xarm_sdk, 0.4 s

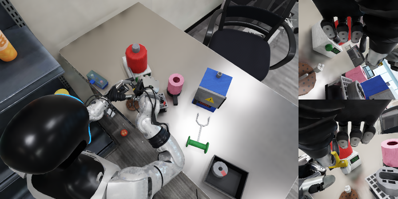R 332 -39 164, 2 71 -70, -100 5 1, 11, tips 15 -91 134, 14 -116 132, 15 -88 86, 26 -92 78, 38 -100 70. L 327 -27 136, 21 -95 -21, 98 22 -1, 23, tips 6 86 130, 6 125 129, 11 95 81, 26 99 78, 41 102 69. Camera 1 -184 781, 43 13 -89, 28 -96 0
right.set_servo_cartesian([332.0, -39.1, 163.8, 178.8, 45.2, -93.5])
right.set_gripper_position(107)
right.move_thumb(14.9, -91.0, 133.6)
right.move_index(13.7, -115.9, 132.1)
right.move_middle(14.9, -87.8, 85.6)
right.move_ring(26.3, -92.4, 77.9)
right.move_little(38.0, -100.1, 69.8)
left.set_servo_cartesian([327.5, -26.6, 135.7, -178.2, 77.8, 104.5])
left.set_gripper_position(213)
left.move_thumb(6.0, 85.6, 129.7)
left.move_index(6.0, 124.9, 129.5)
left.move_middle(11.1, 95.0, 81.1)
left.move_ring(26.1, 99.1, 77.7)
left.move_little(40.5, 102.4, 68.6)

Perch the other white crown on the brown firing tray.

right.set_servo_cartesian([332.2, -39.3, 164.0, 178.8, 45.2, -93.4])
right.set_gripper_position(0)
right.move_thumb(14.9, -90.9, 133.7)
right.move_index(13.7, -115.6, 132.0)
right.move_little(38.0, -100.1, 69.7)
left.set_servo_cartesian([331.9, -44.8, 133.9, -177.6, 77.4, 105.2])
left.set_gripper_position(248)
left.move_thumb(6.2, 86.4, 129.4)
left.move_index(6.0, 124.6, 129.4)
